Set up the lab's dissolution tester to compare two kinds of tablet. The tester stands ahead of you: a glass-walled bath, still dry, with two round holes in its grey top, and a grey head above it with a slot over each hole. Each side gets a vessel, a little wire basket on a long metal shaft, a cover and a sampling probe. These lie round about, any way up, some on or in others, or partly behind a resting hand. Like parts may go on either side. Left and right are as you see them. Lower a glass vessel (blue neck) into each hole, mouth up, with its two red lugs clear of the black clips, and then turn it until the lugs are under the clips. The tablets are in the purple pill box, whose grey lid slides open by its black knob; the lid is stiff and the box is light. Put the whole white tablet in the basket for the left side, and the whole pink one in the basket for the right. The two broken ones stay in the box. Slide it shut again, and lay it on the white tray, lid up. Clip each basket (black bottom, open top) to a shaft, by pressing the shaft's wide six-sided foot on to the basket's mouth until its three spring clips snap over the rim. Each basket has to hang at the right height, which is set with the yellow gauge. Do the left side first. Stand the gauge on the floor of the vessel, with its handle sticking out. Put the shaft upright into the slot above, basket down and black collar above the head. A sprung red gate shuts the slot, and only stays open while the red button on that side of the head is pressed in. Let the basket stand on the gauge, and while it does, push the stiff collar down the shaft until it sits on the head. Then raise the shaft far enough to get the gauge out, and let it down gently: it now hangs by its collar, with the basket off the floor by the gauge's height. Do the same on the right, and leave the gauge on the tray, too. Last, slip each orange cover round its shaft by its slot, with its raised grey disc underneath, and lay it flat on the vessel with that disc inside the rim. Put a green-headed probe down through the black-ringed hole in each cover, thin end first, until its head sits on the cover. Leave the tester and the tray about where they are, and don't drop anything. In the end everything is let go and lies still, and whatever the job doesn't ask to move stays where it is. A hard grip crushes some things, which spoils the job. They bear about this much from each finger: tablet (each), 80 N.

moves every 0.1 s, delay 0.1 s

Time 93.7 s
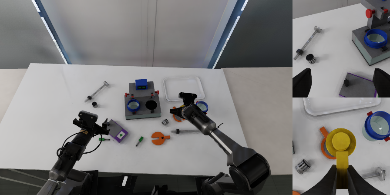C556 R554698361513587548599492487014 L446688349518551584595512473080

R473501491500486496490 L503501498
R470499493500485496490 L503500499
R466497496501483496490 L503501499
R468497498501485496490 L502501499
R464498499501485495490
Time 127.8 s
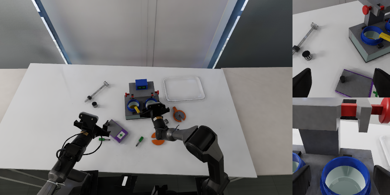C556 R511714384479533592598502522081 L447689348519552583595511472080

R505493468497498497500
R497496468495494496500
R486500475494487493495
R477506482493482491495
R472510485493479489495
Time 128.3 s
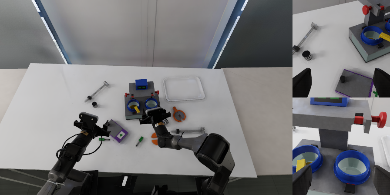C556 R508708372472535589595500530077 L447689348519552583595511472080

R471509487494478488495
R474506488495479487495
R477506487496479486495
R481507487497479485495
R485508486497480485495
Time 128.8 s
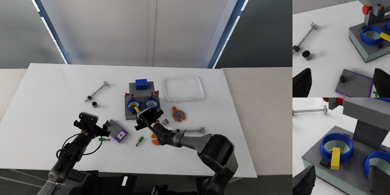C556 R497710367454547575581488557068 L447689348519552583595511472080

R489509486498480484495
R492510487498481483495
R496511488499481482495
R499511488499482482495
R503512488499483482495
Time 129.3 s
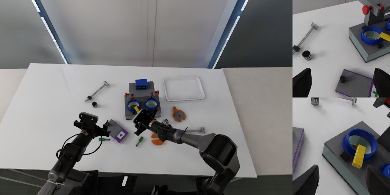C556 R492712362446558560559475577059 L447689348519552583595511472080

R506512489500483481495
R510513491500484481495
R513513492500484480500
R516514493500485480500
R518514494500485479500
